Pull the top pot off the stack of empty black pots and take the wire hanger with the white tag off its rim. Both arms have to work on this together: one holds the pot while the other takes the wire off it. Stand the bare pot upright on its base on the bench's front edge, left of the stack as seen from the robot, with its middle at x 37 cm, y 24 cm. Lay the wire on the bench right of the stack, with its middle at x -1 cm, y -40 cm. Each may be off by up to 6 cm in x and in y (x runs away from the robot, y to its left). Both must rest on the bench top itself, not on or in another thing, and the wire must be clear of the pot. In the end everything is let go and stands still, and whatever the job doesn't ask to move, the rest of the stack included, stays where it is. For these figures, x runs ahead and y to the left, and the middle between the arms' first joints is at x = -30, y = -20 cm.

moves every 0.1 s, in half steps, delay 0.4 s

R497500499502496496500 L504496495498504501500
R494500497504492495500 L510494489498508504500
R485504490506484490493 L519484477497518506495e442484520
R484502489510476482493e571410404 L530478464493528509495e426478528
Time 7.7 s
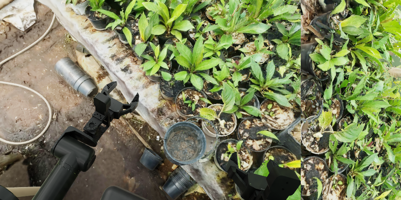C569 R572667271519559578597498477094e550654152 L477698343548525584587500450095e411661216

R473508481512468477487e578388400 L538470454492536514491
R471512478513466474489 L547464446489540513493
R465516476514464476486 L547458446489542513490
R469514479514464476490 L547458446492542514493
R472514477514464476488 L547456449492542514491
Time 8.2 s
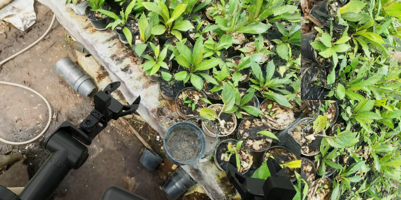C569 R570664271514549586599488490089e559642138 L482695338559532574578502437091e402658220

R476508479515464475491 L547458446489544513493
R479510480514466473491 L548456451491544512490
R478506483516466472494 L548458451492542514493
R476504484517466474494 L550462447492542514490
R478504483517466474500 L553464443492542514493
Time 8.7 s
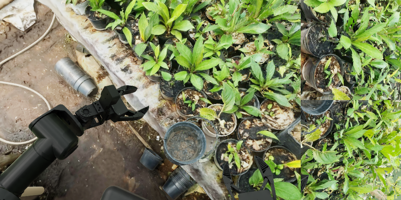C569 R562663267493532594591464519071e571622127 L493686323577547543548502412078e391652233

R479504484516466472495 L551472442492542514489
R480502486516466472500 L555474440491542512492
R482500490516468476495 L548484448493536511491
R488500491514474480500 L542488457494532510494
R491502493508482486500 L529492471495522508495
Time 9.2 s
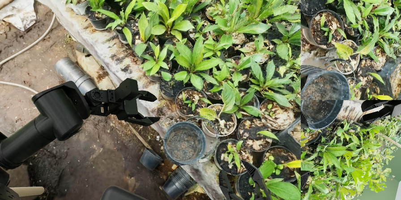C569 R554663262467521592566436538062e579617130 L507676306579561502506495400063e392646257

R494500497507488491500 L519494484499512505500
R496500498502494496500 L508498493
hold
hold
hold
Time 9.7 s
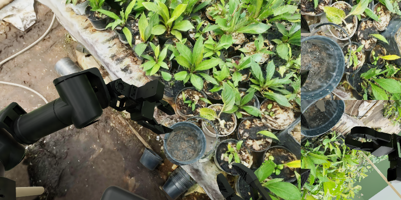C569 R551663260451518585547423543057e586616135 L516674296572566481483490402054e400643271

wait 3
L508510505
L518518510
L535534516
L549548524
L549554515499502498491
L544552507500502500491
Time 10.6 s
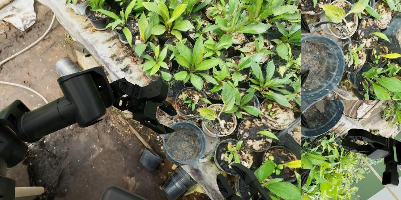C569 R550663260450518585546422543057e587616135 L518675296571567480482489402053e402643273

L535552496498500501484
L534546491500500500488
L524534493500500500489
L514524492500500500494
L506512499500500500466
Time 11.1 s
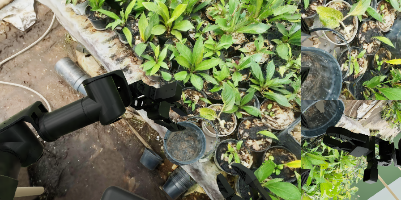C569 R550663260450518585546422543057e587616135 L529687300572567479481489402045e411646274

L501504497500500500468
L500500500500500500479
L500498500500500500495
L500500500500500500495
L501500502499500498495
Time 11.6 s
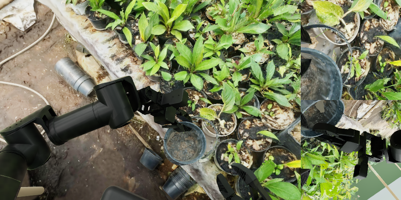C569 R550663260450518585546422543057e587616135 L533693298571567479481489402014e415648273

L501492502
L500484500
L500462500
L501446502
R492498502503500501500 L500434504
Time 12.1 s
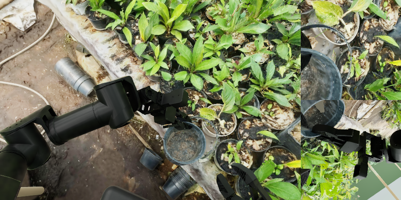C569 R550663260450518585546422543057e587616135 L533693298571567479481489402007e416648273

R482496506 L500428504
R462492511504500502500 L501432509502494499495
R446486515508500505500 L500438512503490498495
R423480520510500506492 L496456516502478499495
R409478523511500507492 L492470526502466499495
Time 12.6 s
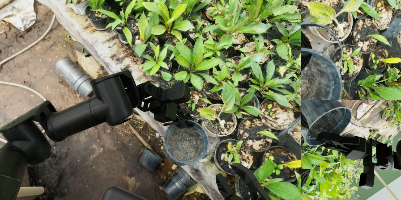C569 R549663260450517585546422543057e586617136 L533683298571567478481488402007e416647275

R403474525512500509490 L490484522499464498495
R406476525512500509493 L490492522498466497495
R418476523511500507493 L493496516499474498495
R432480519510500506500 L495498508499484498495
R454486513508500505500 L498496504501494497495
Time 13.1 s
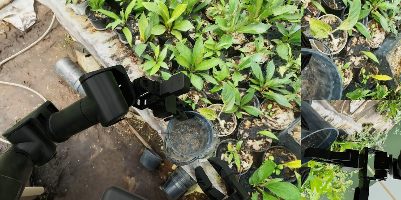C569 R532660265450510586549421537051e582625136 L531672303573568494501490401007e419648274

R472492507
R489496504
R495496503
hold
hold
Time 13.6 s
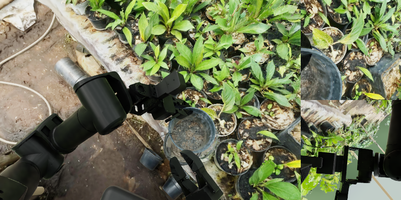C569 R515656269450501586552421531044e573636139 L530671306574567506517489402007e423654267

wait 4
R495500508
R489502516
R478502534500502500489
R470502548500502500489
R468498552501502502484
R469502553500502500489
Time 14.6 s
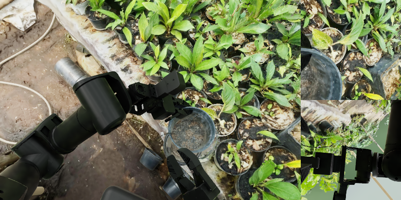C569 R513655271450500586553421531043e570640141 L530671306575566506517490402007e423654267

R475502540500502500490
R483500526501502502494
R493502511500500500474
R499502503500500500476
R500502500500500500485
